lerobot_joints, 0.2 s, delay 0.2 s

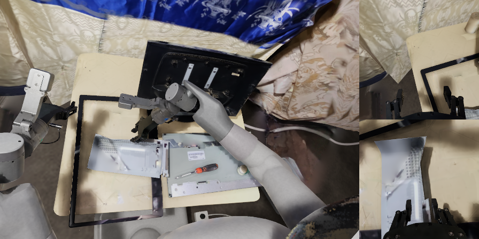R joints 49 9 -61 -66 2 53 65, 409 88 101, -15 45 -88, 96 -15 -23, 36. L joints 3 15 -21 -116 13 55 -50, 466 323 236, 79 -20 -58, -25 -97 -2, 70. Camera 140 197 871, 37 -33 -87, -13 -94 31
{"right_j1.pos": 48.7, "right_j2.pos": 9.3, "right_j3.pos": -61.2, "right_j4.pos": -66.1, "right_j5.pos": 2.1, "right_j6.pos": 52.7, "right_j7.pos": 64.7, "right_grip.pos": 51, "left_j1.pos": 3.0, "left_j2.pos": 15.5, "left_j3.pos": -20.9, "left_j4.pos": -116.4, "left_j5.pos": 13.2, "left_j6.pos": 55.5, "left_j7.pos": -50.3, "left_grip.pos": 100}

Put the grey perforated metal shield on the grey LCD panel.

{"right_j1.pos": 50.6, "right_j2.pos": 8.7, "right_j3.pos": -63.4, "right_j4.pos": -64.3, "right_j5.pos": 3.4, "right_j6.pos": 51.9, "right_j7.pos": 64.5, "right_grip.pos": 51, "left_j1.pos": 3.0, "left_j2.pos": 15.5, "left_j3.pos": -20.9, "left_j4.pos": -116.4, "left_j5.pos": 13.2, "left_j6.pos": 55.5, "left_j7.pos": -50.3, "left_grip.pos": 100}
